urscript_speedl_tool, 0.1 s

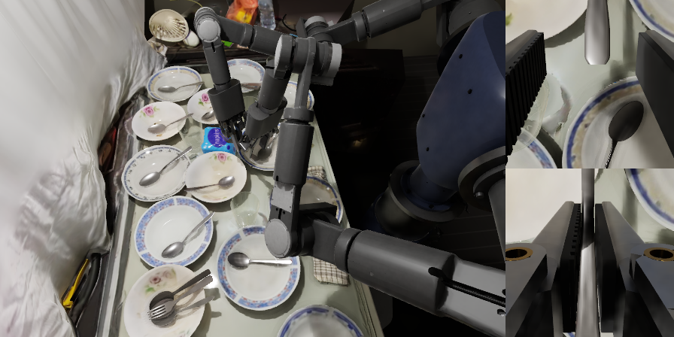R -44 684 566, 17 96 -22, 79 0 61, 6. L 5 617 496, -13 98 18, 79 0 62, 42. Camera 850, 0 82 57, 100 0 0

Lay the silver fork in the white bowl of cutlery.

speedl(in_tool([0.022, 0.008, -0.008, -0.01, 0.02, 0.00]), a=5) # right
rq_move(255) # right
speedl(in_tool([-0.014, -0.013, -0.002, 0.00, 0.00, 0.00]), a=5) # left
rq_move(105) # left
